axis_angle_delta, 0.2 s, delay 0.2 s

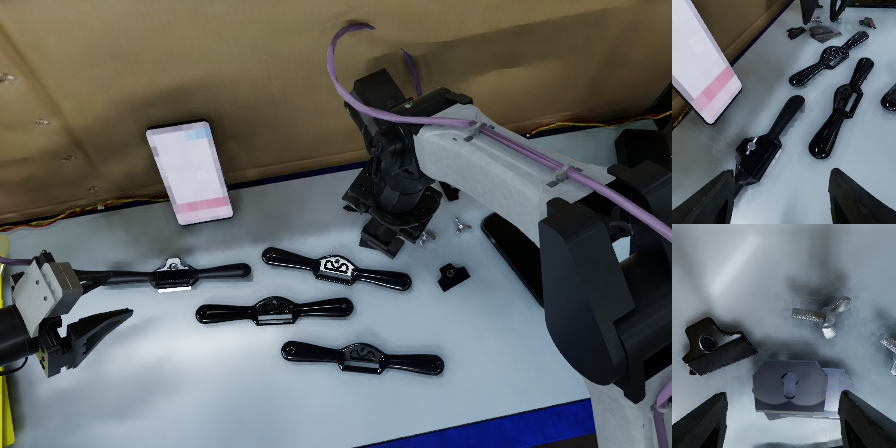R 424 -78 34, 7 8 -99, -69 -71 -11, 57. L 354 269 111, 36 -82 -44, -92 -40 1, 49. Camera 112 50 739, 41 -8 -91, -19 -98 0

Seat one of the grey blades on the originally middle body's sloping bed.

right position: -0.2 -0.1 -1.7; rotation: -0.46 0.65 -0.60 0.2; gripper: 5.7
left position: 0.0 0.0 0.0; rotation: 0.39 0.23 -0.89 0.1; gripper: 4.9
